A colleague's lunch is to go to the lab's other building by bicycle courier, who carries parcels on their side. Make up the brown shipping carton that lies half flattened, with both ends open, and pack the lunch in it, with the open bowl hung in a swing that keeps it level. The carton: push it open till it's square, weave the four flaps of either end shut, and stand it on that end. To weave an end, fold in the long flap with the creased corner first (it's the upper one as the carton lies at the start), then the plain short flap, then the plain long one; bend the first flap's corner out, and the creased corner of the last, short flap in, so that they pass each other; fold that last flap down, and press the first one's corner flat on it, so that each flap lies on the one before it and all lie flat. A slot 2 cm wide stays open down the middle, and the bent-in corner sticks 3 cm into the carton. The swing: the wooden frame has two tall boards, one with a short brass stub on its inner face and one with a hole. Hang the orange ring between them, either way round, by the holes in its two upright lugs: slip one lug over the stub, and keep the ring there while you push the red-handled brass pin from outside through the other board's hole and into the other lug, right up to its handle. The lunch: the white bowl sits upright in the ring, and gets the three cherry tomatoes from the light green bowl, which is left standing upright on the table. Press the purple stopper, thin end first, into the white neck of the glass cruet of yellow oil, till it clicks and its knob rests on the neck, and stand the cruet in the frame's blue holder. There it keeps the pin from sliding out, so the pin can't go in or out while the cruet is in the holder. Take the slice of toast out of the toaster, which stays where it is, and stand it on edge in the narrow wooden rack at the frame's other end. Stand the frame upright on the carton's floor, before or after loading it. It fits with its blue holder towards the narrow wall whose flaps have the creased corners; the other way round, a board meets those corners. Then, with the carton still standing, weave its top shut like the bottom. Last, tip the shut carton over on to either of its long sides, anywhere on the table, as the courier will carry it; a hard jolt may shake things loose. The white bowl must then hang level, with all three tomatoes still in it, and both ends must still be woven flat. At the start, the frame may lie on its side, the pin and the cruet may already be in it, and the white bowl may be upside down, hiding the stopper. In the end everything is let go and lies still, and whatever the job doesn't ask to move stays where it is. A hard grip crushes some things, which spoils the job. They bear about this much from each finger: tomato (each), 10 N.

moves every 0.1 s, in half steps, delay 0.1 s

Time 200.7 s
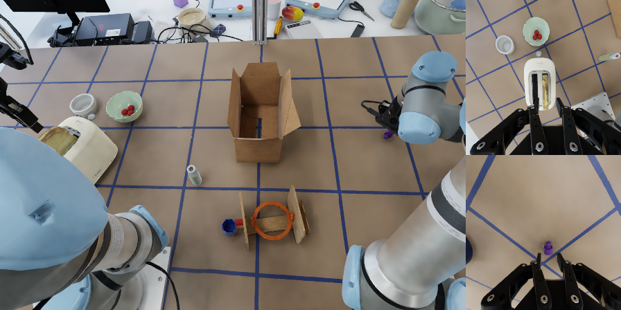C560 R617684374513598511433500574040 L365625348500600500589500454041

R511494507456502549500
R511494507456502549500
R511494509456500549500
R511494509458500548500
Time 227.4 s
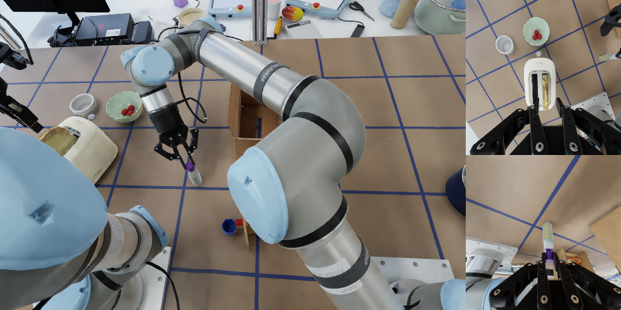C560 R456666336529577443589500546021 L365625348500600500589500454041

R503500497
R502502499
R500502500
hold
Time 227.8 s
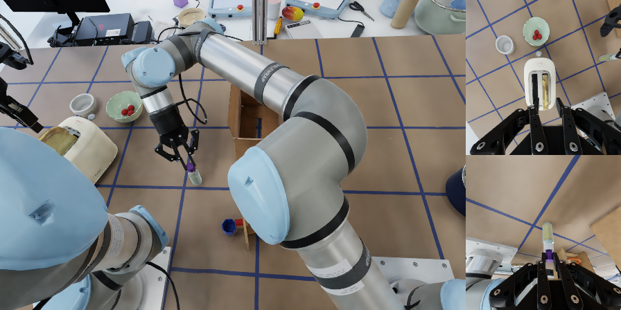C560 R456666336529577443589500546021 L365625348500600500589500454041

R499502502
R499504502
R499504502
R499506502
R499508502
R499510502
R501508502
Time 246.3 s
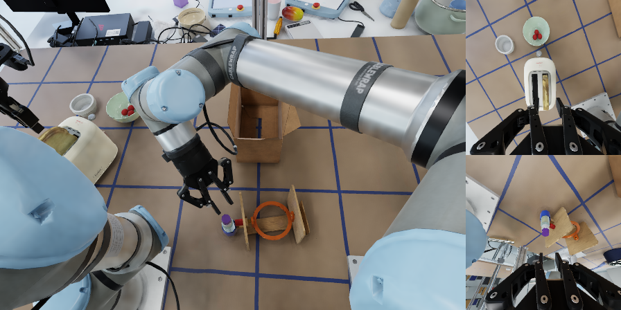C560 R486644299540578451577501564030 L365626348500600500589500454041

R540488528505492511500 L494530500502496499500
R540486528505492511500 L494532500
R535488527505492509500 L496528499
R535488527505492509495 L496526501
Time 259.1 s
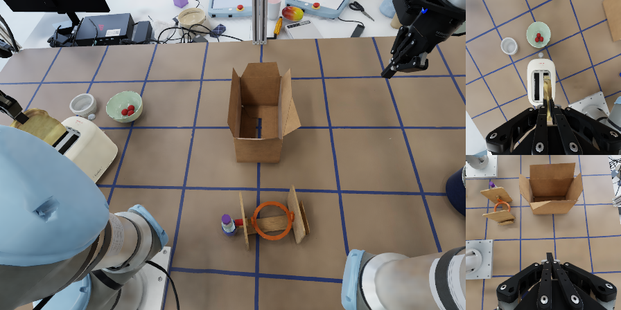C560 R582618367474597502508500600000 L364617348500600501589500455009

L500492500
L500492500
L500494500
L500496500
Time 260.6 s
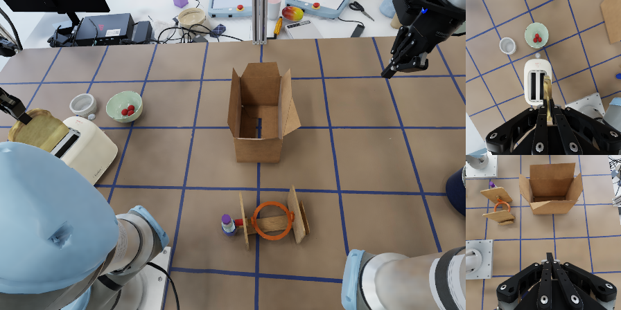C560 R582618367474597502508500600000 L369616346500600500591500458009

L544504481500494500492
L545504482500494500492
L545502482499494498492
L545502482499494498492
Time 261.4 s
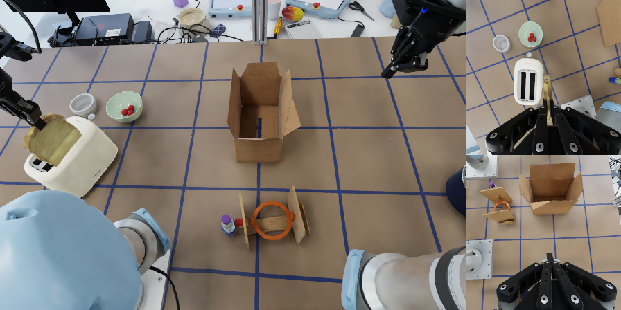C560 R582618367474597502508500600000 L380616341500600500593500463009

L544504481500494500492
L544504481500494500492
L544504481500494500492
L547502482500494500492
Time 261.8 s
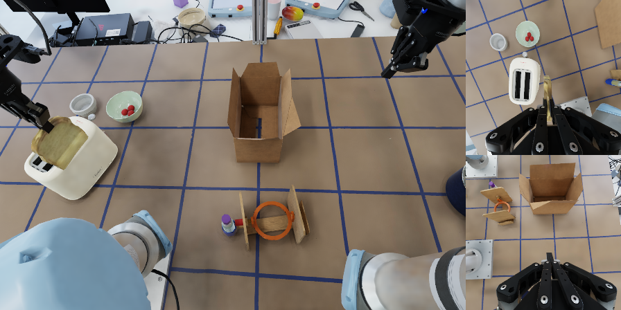C560 R582618367474597502508500600000 L385616339500600500594500465009

L547502482500494500492
L547502482500494500492
L546502480500494500492
L546504480500494500492
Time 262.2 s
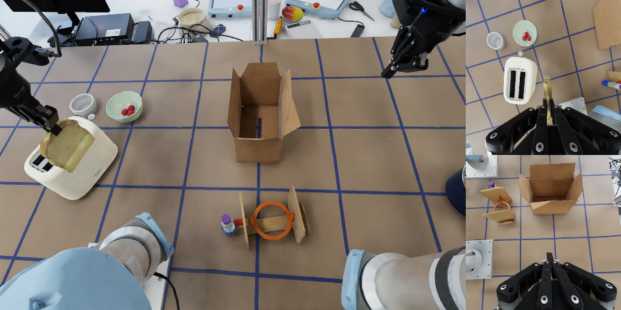C560 R582618367474597502508500600000 L391616337500600500595500467009

L544504481500494500492
L544504481500494500492
L544502481500494500492
L544502481500494500492
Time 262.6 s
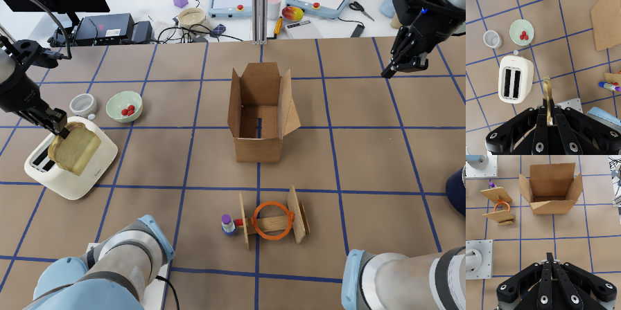C560 R582618367474597502508500600000 L396617334500600500595500470009

L546502480500494500492
L547502482500494500492
L547504482500494500492
L547504482500494500492
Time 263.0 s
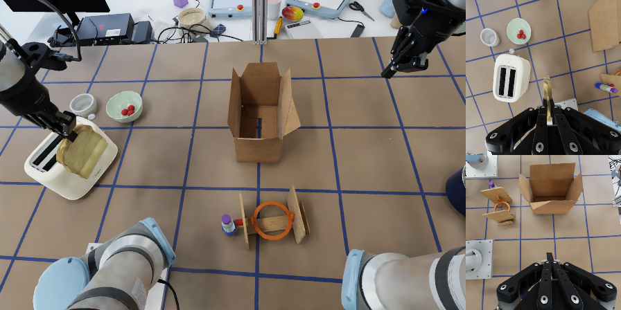C560 R582618367474597502508500600000 L401617332500600500596500472009

L544504481500494500492
L544502481500494500492
L544502481500494500492
L544502481500494500492
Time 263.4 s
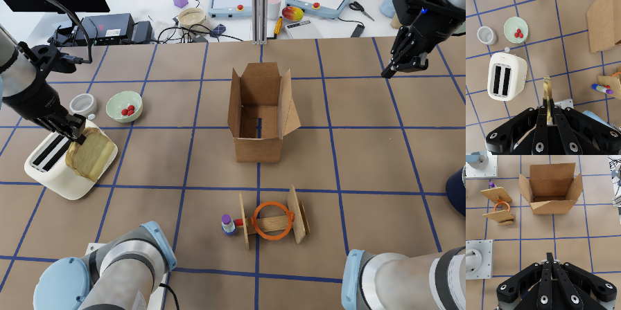C560 R582618367474597502508500600000 L407617330500600500597501475009

L546502480500494500492
L546504480500494500492
L546504480499492498492
L546504480499492498492
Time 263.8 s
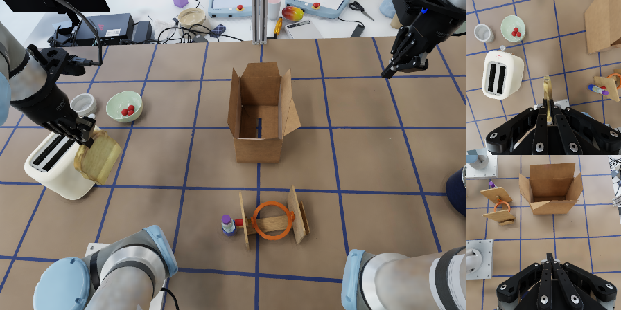C560 R582618367474597502508500600000 L412617327500600500597501477009

L545502482500494500492
L545502482500494500492
L545502482
L545502482500494500492
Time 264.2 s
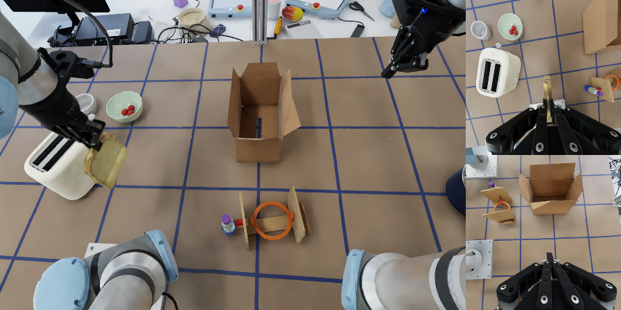C560 R582618367474597502508500600000 L418617325500600500598500480009

L546502480500494500492
L546502480500494500492
L546504480500494500492
L546504480500494500492
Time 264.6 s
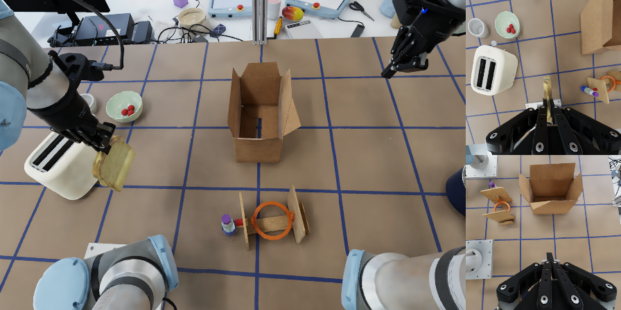C560 R582618367474597502508500600000 L423617323500600500598500483009

L544504481500494500492
L544502481500494500492
L544502481500494500492
L544502481500494500492
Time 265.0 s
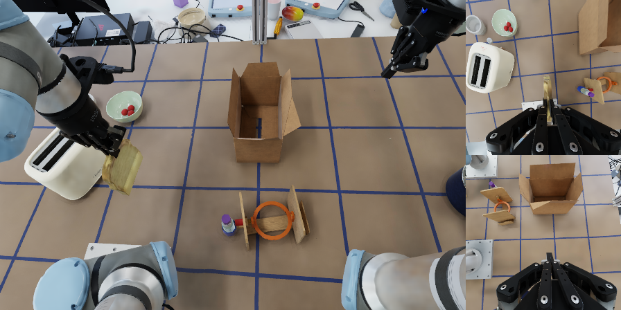C560 R582618367474597502508500600000 L428618321500600501599500485009

L544502481500494500492
L546502480500494500492
L546504480498494501492
L546504480498494501492
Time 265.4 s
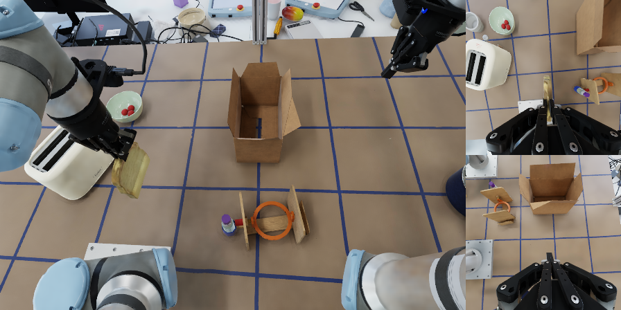C560 R582618367474597502508500600000 L434618318500600501599501488009

L545504482498494501492
L545504482500494500492
L545502482500494500492
L545502482500494500492
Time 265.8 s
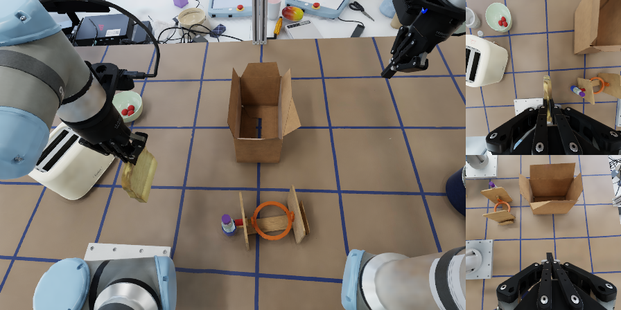C560 R582618367474597502508500600000 L439618316499600500600501490009

L545502482500494500492
L545502482500492500492
L547502482500492500492
L547500482500492500492
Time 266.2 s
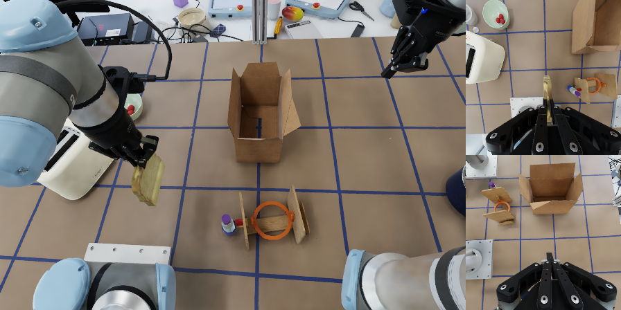C560 R582618367474597502508500600000 L445618314499600500600501493009

L545500482500494500492
L545500482
L545500482500494500492
L545502482
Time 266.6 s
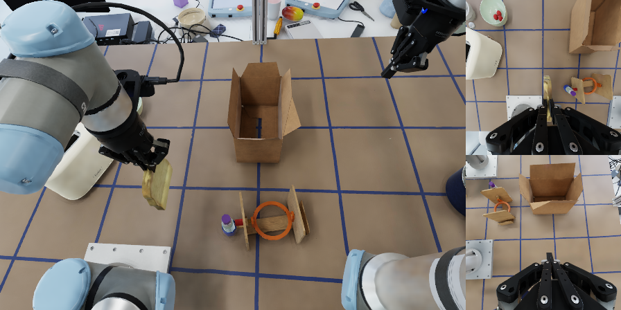C560 R582618367474597502508500600000 L450618311499600500600501496009

L545502482502494499492
L545502482502494499492
L547500482502494499492
L547500482500494500492
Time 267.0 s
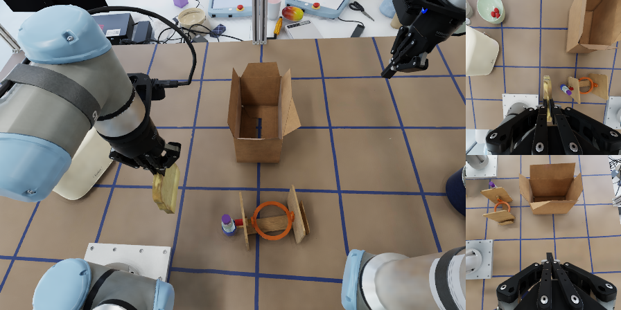C560 R582618367474597502508500600000 L455619309499600500600501498009

L545500484500494500492
L545500484500494500492
L545502484500494500492
L545502484500494500492
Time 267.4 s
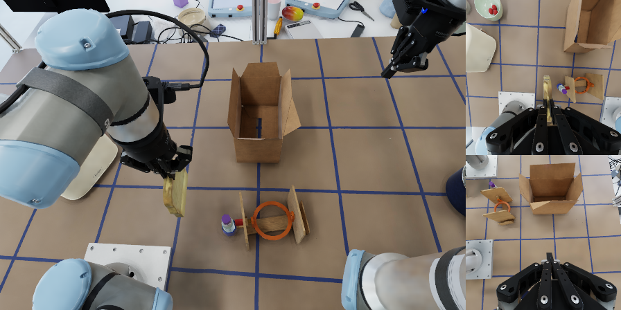C560 R582618367474597502508500600000 L461619307499600500600501501009

L545502482500494500492
L547502482500494500492
L547500482500494500492
L547500482500494500492
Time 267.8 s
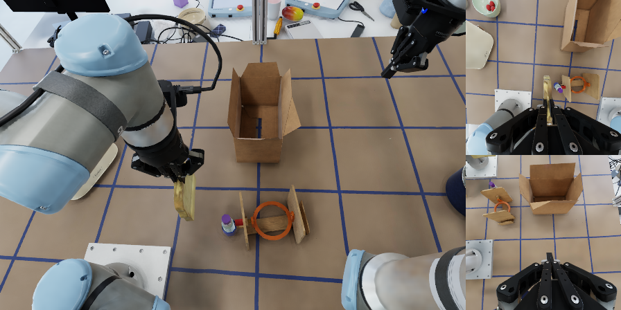C560 R582618367474597502508500600000 L466619305499600500600501503009

L545500482500494500492
L545502484500494500492
L546502486
L548502488502494499492
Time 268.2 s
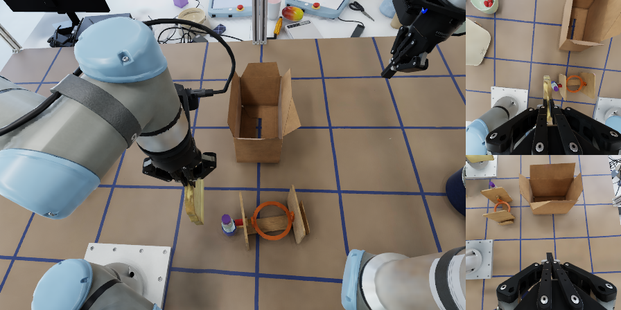C560 R582618367474597502508500600000 L471619302499600500600501506009

L549502490
L549502490
L549502490500496500492
L549502490
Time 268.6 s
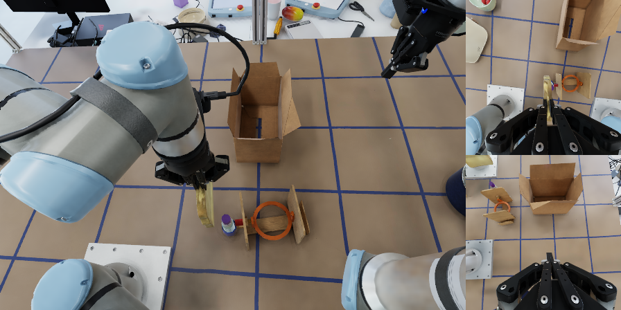C560 R582618367474597502508500600000 L477619301499600500600501508009

L547502490500496500492
L548504492
L548504494
L549504498500496500492
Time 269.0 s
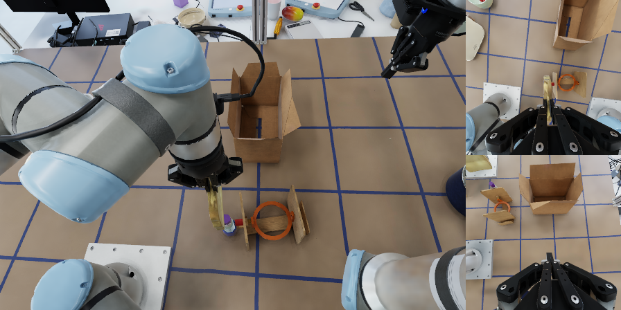C560 R582618367474597502508500600000 L483620300499600500600501509009

L551504497
L552504499
L552506499
L552506499
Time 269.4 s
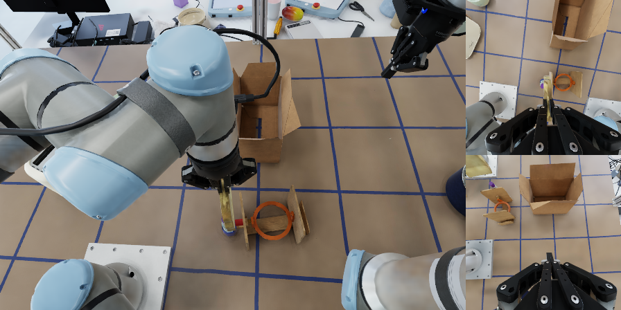C560 R582618367474597502508500600000 L489620299499600500599501510009

L548506500500498500492
L548506500
L549506502
L549506504
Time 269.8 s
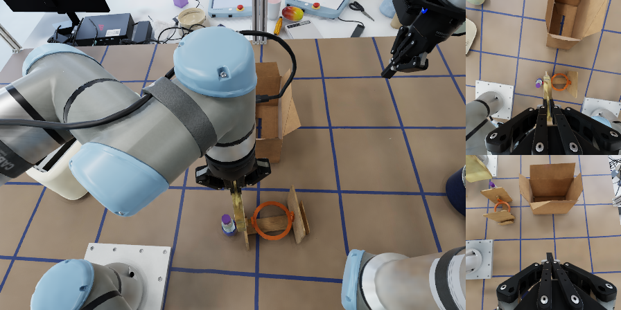C560 R582618367474597502508500600000 L494621299499600500599501511009

L550506506
L550506506
L552506505
L552506505
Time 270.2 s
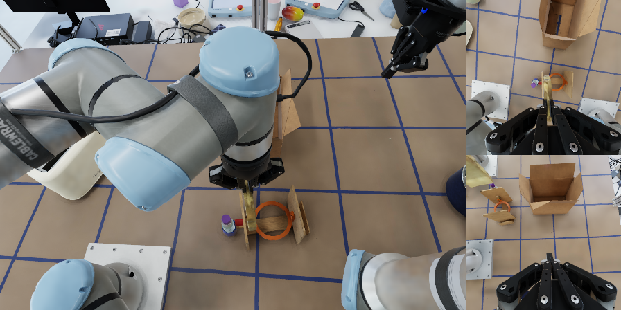C560 R582618367474597502508500600000 L500622300499600500599501511009

L550506506
L550506506
L548506507
L550506506
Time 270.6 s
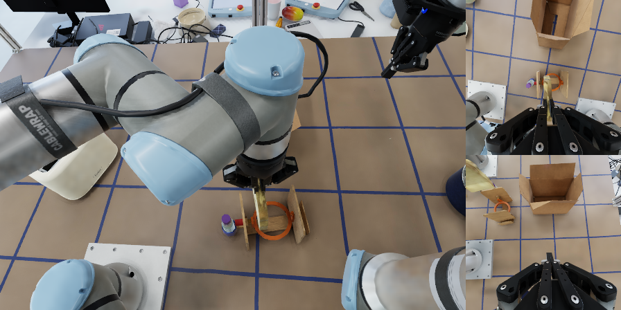C560 R582618367474597502508500600000 L506623301499600500599501511009

L550506506
L550508506
L550508506
L550508508
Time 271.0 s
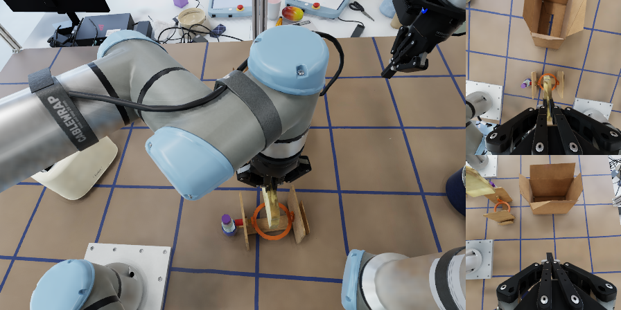C560 R582618367474597502508500600000 L512623301499600500599501511009

L550506506
L550506506
L550506506
L550506506
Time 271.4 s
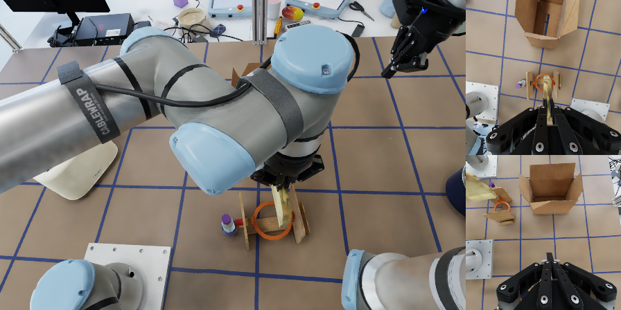C560 R582618367474597502508500600000 L517624302499600500599501511009

L550508506
L550508506
L550508506
L552506507
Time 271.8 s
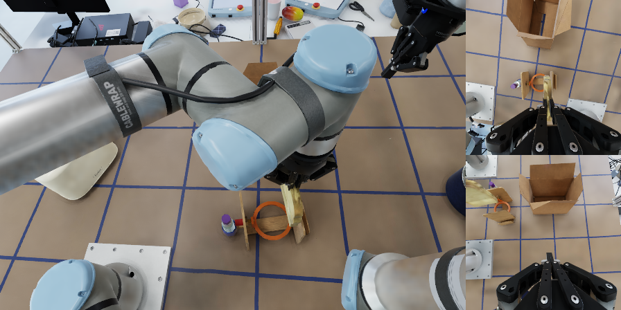C560 R582618367474597502508500600000 L523625303499600500599501511009

L550506506
L548512507
L545516505
L545522505
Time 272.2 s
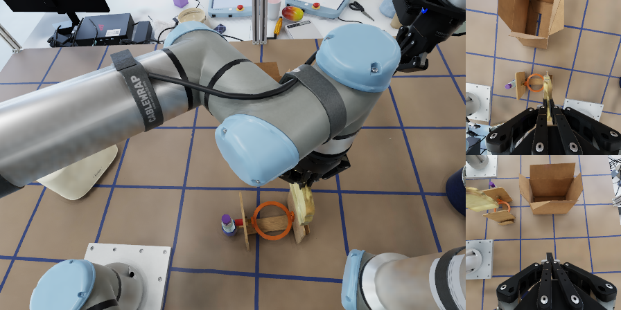C560 R582618367474597502508500600000 L529626303499600500599501511009

L543524506
L543526506
L543526506
L541524504
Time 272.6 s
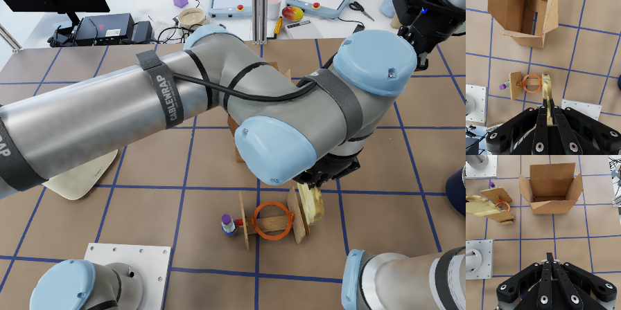C560 R582618367474597502508500600000 L534629304499600500599501511009

L532530503
L521536502
L513542502
L506548500
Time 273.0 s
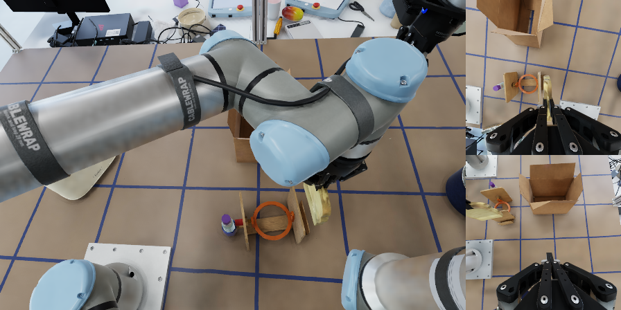C560 R582618367474597502508500600000 L538632304499600500599501511009

L502550499
L502548499
L500546500
L500534500
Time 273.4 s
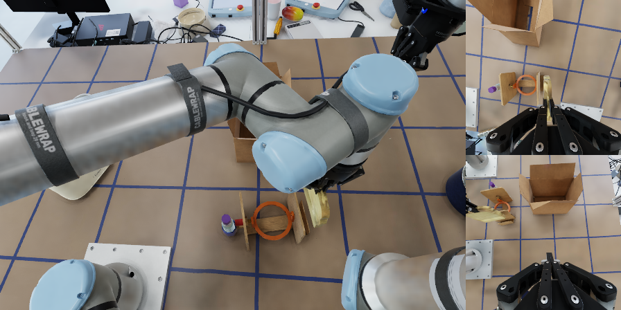C560 R582618367474597502508500600000 L538638304499600500599501511009

L500532500
L500528500
L500528500
L500528500
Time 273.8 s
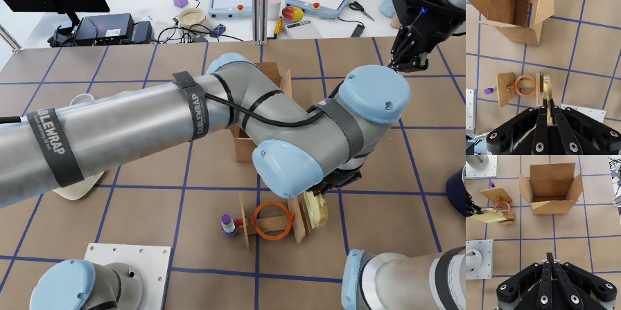C560 R582618367474597502508500600000 L538641304499600500599501511009

L500528500
L498526501
L498524501
L498522501
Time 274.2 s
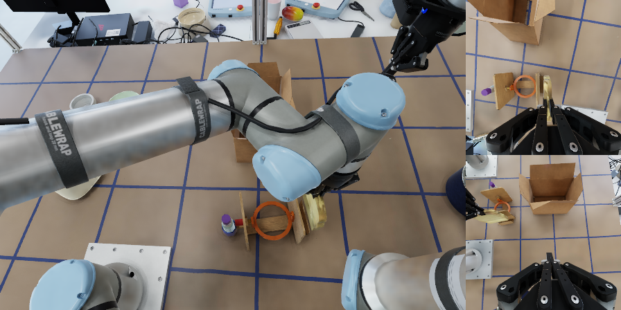C560 R582618367474597502508500600000 L538644304499600500599501511009

L498520501
L500518500
L500516500
L500514500
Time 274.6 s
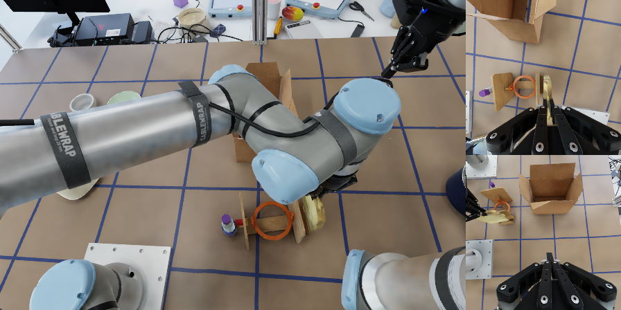C560 R582618367474597502508500600000 L537646304499600500599501511009

L500514500
L500512500
L500512500
L500512500
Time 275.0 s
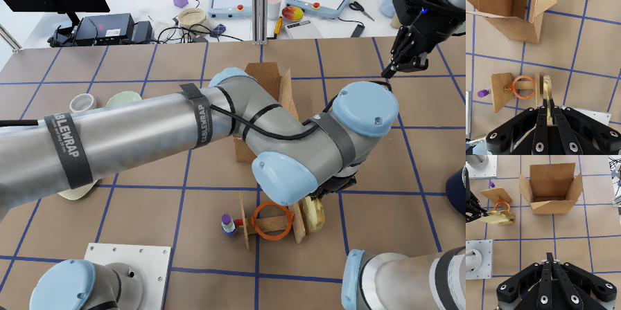C560 R582618367474597502508500600000 L537647304499600500599501511009

L500512500
L500512500
L498512501
L498510501
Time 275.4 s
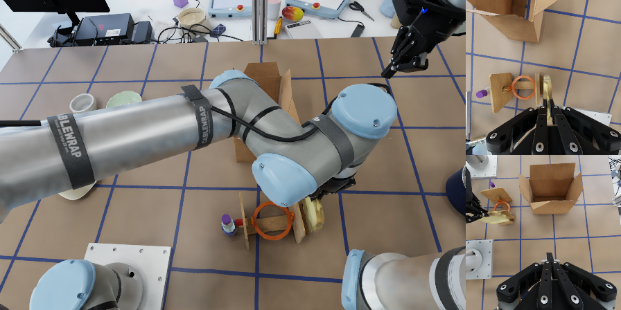C560 R582618367474597502508500600000 L537649304499600500599501511009

L498510501
L500510500
L500510500
L500508500
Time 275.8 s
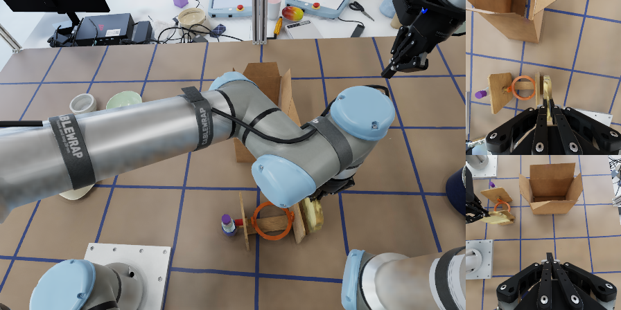C560 R582618367474597502508500600000 L537649304499600500599501511009

L500508500
L500506500
L500504500
hold
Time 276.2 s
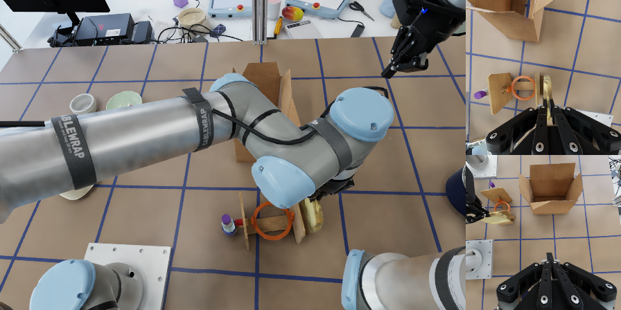C560 R582618367474597502508500600000 L537650304499600500599501511009

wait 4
L491508498
L482514497
L478518496
L476522497
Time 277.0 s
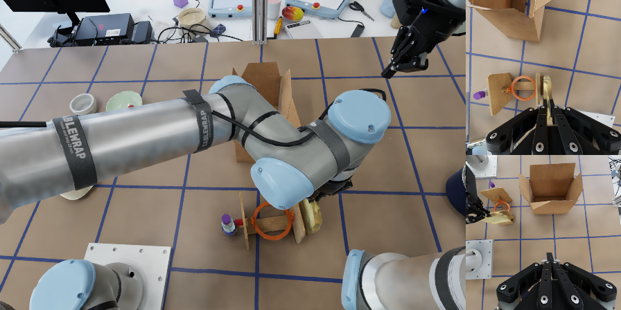C560 R582618367474597502508500600000 L536652304499600500599501511009

L478526496
L484522496
L493524498501500502492
L499524498499500504492
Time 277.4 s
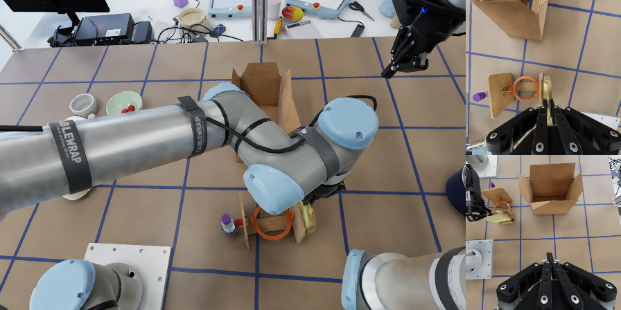C560 R582618367474597502508500600000 L534655304499600500599501511009

L502520499
L504522501500500506492
L506520500500500506492
L506518500500500506492
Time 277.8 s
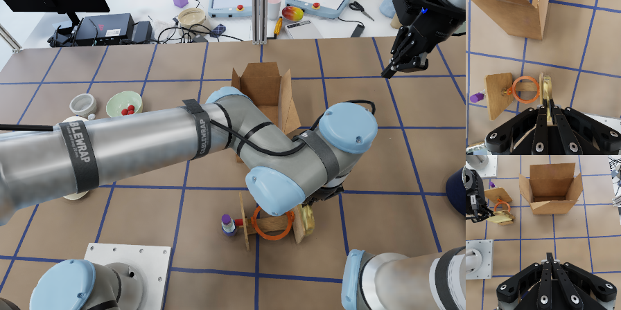C560 R582618367474597502508500600000 L534658304497600499599503511009

L504518501
L502518501
L502518501
L502516501
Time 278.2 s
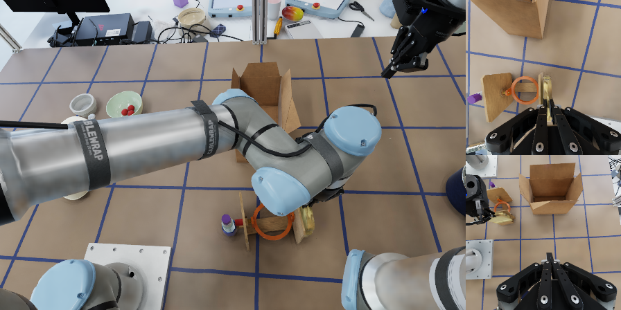C560 R582618367474597502508500600000 L534660304495600499599505511009

L502516499
L499514498
L499512498
L500512500501500502492
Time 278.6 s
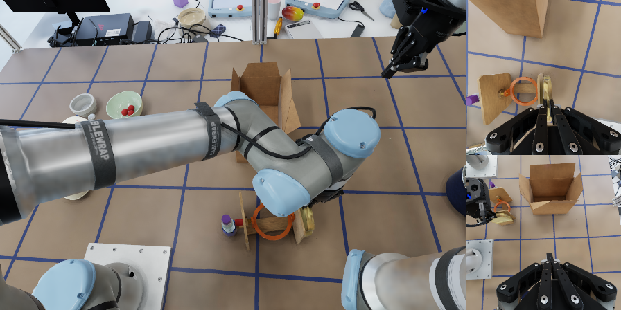C560 R582618367474597502508500600000 L534662304495600499599505511009

L500510500
L502510499
L502508499
L502508499
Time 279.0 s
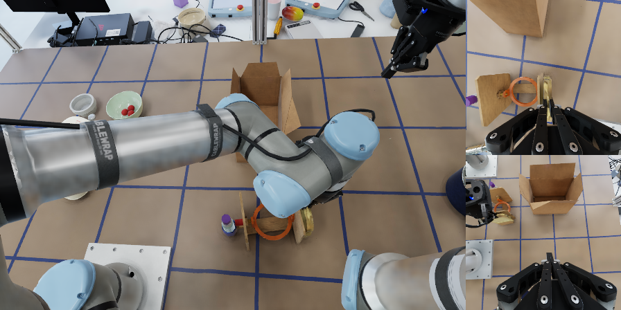C560 R582618367474597502508500600000 L534663304494600499599506511009

L502508499
L500508500
L499508498
L499508498
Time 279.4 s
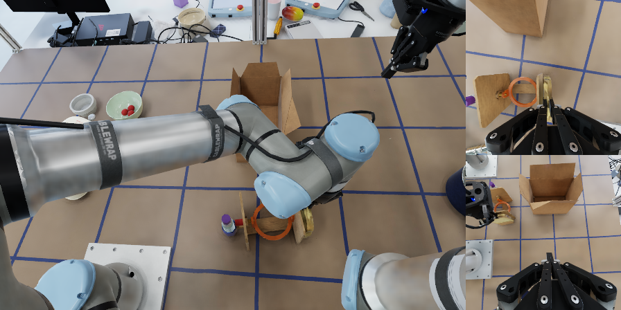C560 R582618367474597502508500600000 L535664304494600499599506511009

L500508500
L500508500
L500508500
L500508500
